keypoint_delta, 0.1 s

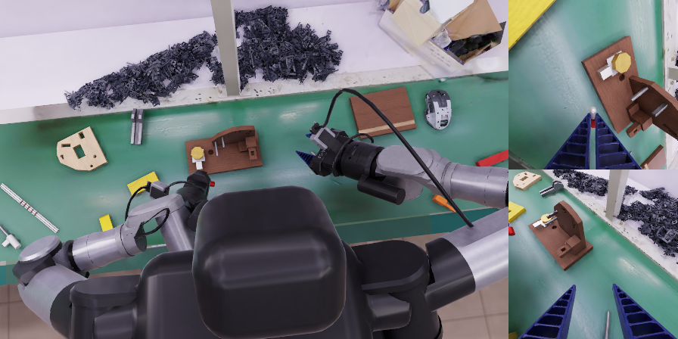R 130 1023 273, -66 63 41, 53 0 85, 51. L -134 1074 175, 4 89 46, 22 -45 86, 8. Camera 1159, 0 98 20, 100 0 0

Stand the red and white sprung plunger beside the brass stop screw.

R500500500503500504498500497 L487504496506482521500478541
